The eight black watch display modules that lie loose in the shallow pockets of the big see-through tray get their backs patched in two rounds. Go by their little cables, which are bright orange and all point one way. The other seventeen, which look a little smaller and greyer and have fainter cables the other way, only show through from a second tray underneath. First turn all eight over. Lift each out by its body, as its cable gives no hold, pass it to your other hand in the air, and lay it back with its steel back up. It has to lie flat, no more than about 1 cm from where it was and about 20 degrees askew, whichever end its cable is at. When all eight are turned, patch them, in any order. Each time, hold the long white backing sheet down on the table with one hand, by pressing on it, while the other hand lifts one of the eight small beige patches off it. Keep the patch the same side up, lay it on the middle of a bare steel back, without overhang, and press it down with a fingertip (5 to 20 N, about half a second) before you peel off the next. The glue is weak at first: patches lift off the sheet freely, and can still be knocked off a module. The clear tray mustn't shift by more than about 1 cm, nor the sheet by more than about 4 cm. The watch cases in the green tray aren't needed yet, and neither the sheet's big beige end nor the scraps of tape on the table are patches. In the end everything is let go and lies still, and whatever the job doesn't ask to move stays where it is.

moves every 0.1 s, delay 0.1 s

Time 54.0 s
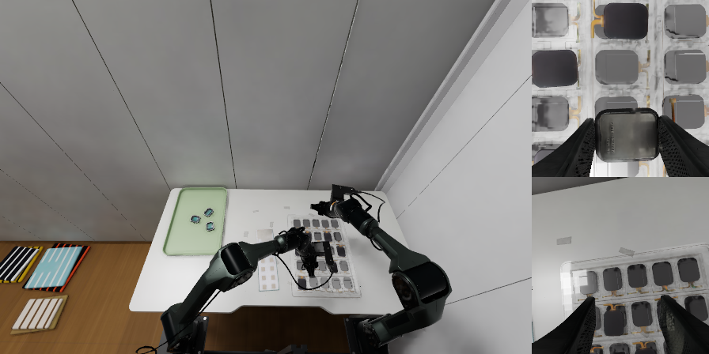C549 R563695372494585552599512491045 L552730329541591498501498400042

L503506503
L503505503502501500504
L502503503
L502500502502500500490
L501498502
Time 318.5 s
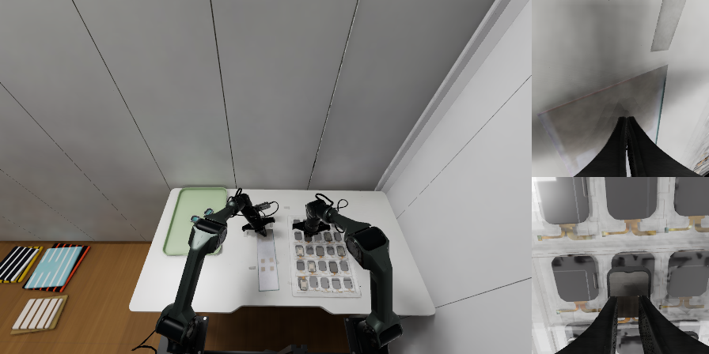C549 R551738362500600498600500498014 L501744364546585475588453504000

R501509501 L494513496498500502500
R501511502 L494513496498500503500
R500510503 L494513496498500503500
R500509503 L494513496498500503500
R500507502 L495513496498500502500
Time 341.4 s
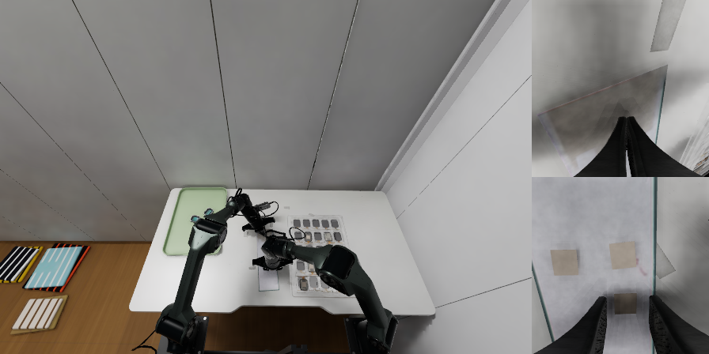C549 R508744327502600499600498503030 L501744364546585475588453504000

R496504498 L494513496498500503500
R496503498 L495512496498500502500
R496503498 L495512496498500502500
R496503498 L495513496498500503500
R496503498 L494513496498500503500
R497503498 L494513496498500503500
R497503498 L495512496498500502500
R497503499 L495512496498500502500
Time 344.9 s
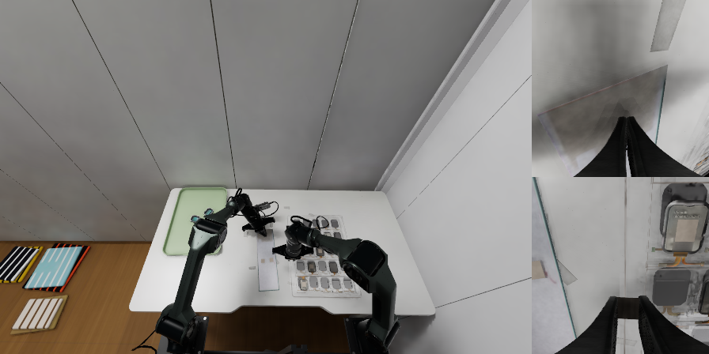C549 R530733334501600495600499501015 L501744364546585475588453504000

R543483509504500501500 L494513496498500503500
R544485508504500501500 L495512496498499502500
R543486507504500501500 L495513496498499502500
R543488504504500501500 L494513496498500503500
R543490501504500501500 L494513496498500503500
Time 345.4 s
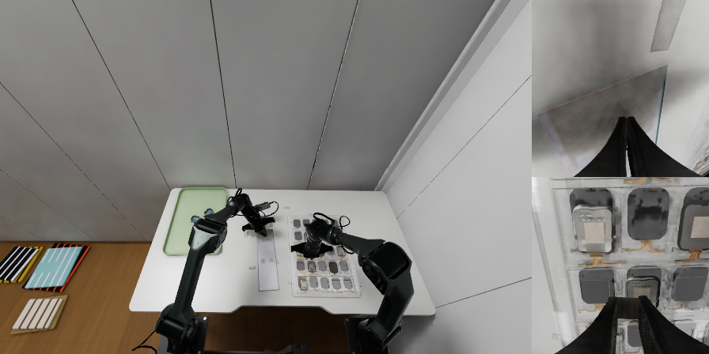C549 R548731334501600494600499499014 L501744364546585475588453504000

R543491500504500500500 L494513496498500503500
R542495497504499500500 L495513496498500502500
R539497496505499500500 L495512496498500502500
R534498496505499500500 L494512496498500503500
R527497498504499500500 L494513496498500503500
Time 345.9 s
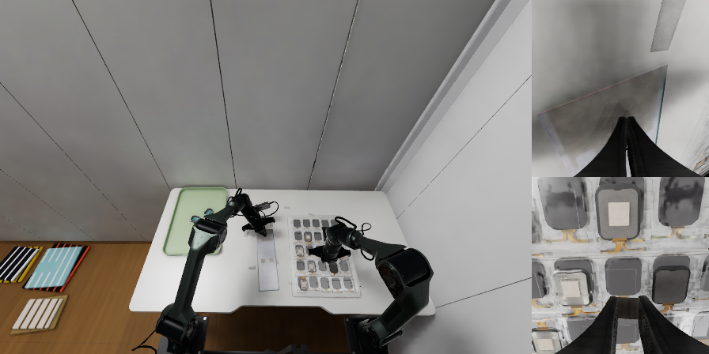C549 R564732331501600494600499498014 L501744364546585475588453504000

R519499500504499500500 L494513496498500503500
R513501501504499501500 L495512496498500502500
R510502502505499501500 L495512496498500502500
R508501503504499500500 L494513496498500503500
R506500504504500500500 L494513496498500503500
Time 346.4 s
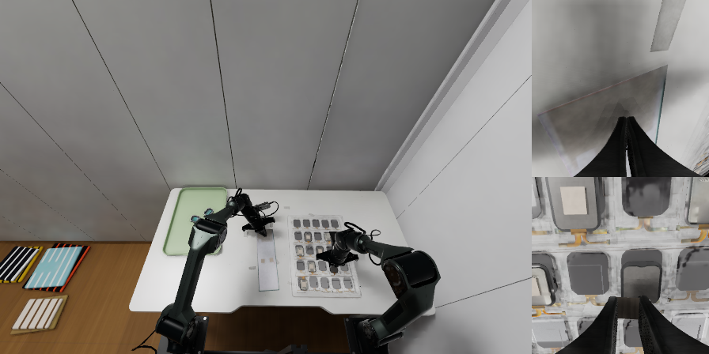C549 R572736328500600495600500499014 L501744364546585475588453504000

R506500504503500500500 L494513496498500503500
R506502503503500500500 L495513496498500502500
R506502502 L495512496498500502500
R505500503 L494512496498500503500
R504498504 L494513496498500503500
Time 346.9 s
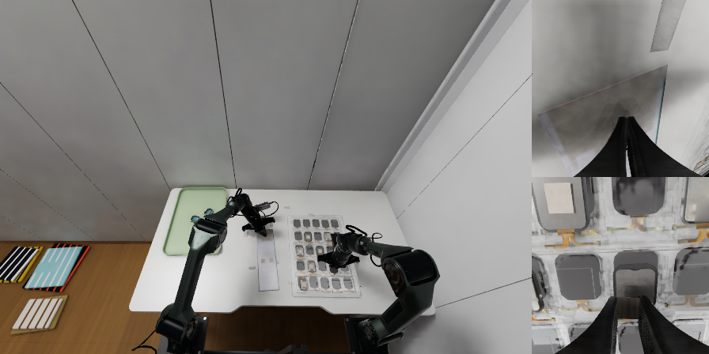C549 R573738327499600496600500498014 L501744364546585475588453504000

R503496505 L494513496498500503500
R503495505 L495512496498499502500
R503494505 L494512496498500502500
R503494504 L494513496498500503500
R502495504 L494513496498500503500
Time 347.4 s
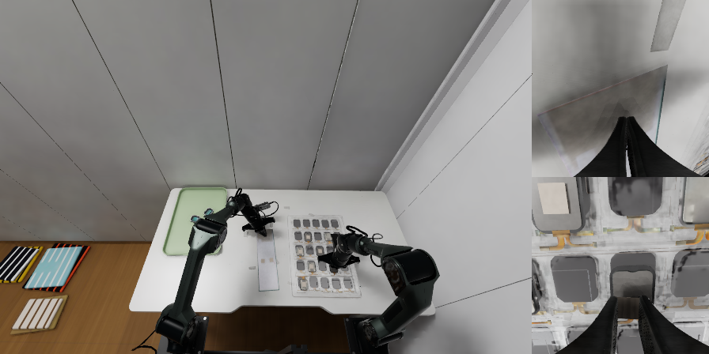C549 R574739327500600496600500498014 L501744364546585475588453504000

R501495503 L494513496498500503500
R500496502 L495512496498500502500
R500498502 L495513496498500502500
L494513496498500503500
L494513496498500503500
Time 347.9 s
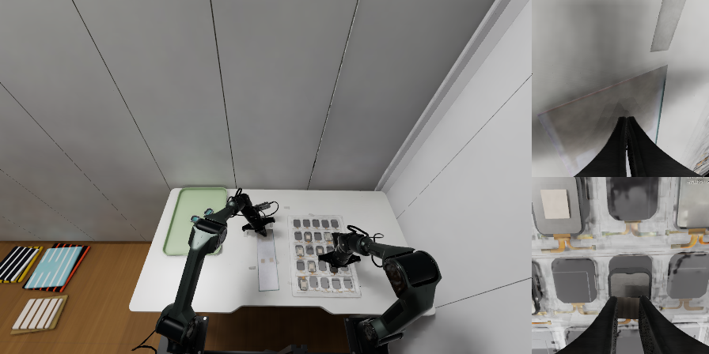C549 R574738328500600498600500499014 L501744364546585475588453504000

L494513496498500503500
L495512496498500502500
R501502501 L495512496498500502500
R501505501 L494512496498500503500
R502508500500501500500 L494513496498500503500
R501510500 L494513496498500503500
R501512498 L495512496498500502500
R501511497 L495512496498500502500
R501508497 L494513496498500503500
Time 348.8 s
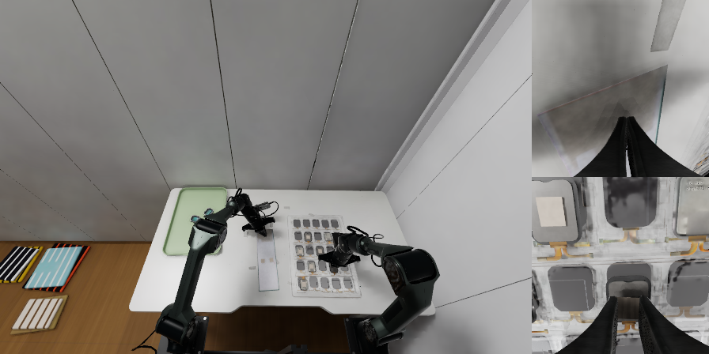C549 R575740329500600499600500498014 L501744364546585475588453504000

R501506497 L494513496498500503500
R501505497 L494513496498500503500
R500504497 L495512496498500502500
R500504496 L495512496498500502500
R500503497 L494512496498500503500
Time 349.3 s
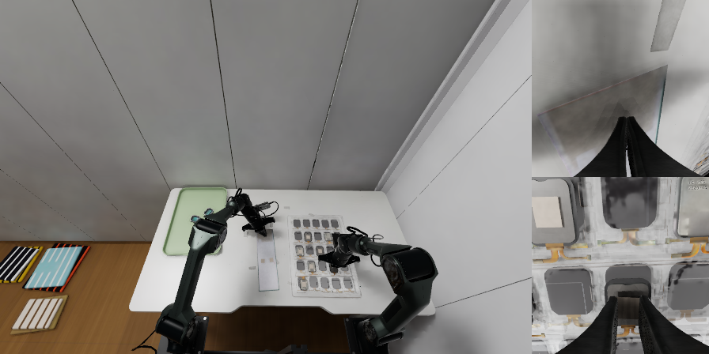C549 R575741329500600499600500498014 L501744364546585475588453504000

R500502498 L494513496498500503500
L494513496498500503500
L495512496498500502500
L495512496498500502500
L494513496498500503500
L494513496498500503500
L494513496498500503500
R500500500500500500516 L494512496498500502500
R500500500500500500516 L495512496498500502500
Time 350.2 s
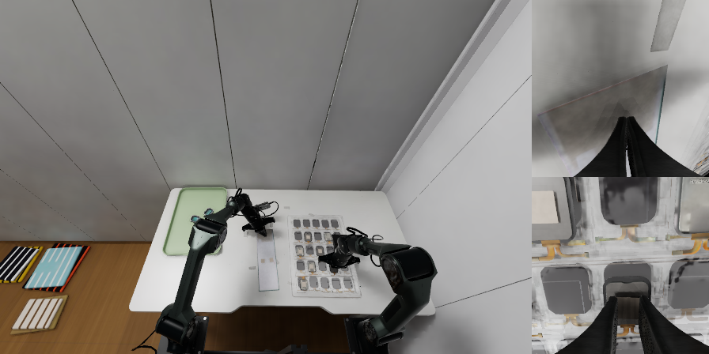C549 R575741328500600498600500498014 L501744364546585475588453504000

R500500500500500500509 L494513496498500503500
L494513496498500503500
L494513496498500503500
L495512496498500502500
R501496500 L495512496498500502500
R502492500500500499500 L494513496498500503500
R510493498500500495500 L494513496498500503500
R517494498500500492500 L494513496498500503500
R515498498500500494500 L494513496498500502500
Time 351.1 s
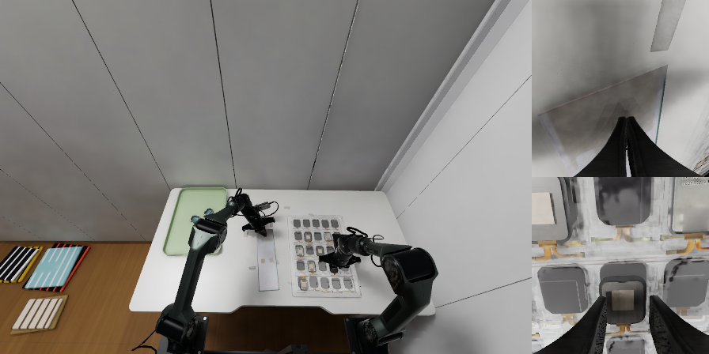C549 R577741328502600499600498498030 L501744364546585475588453504000

R509502498499500496500 L495512496498500502500
R504504497 L494512496498500503500
R502506497 L494513496498500503500
R501507496 L494513496498500503500
R500506497499500500500 L494512496498500502500
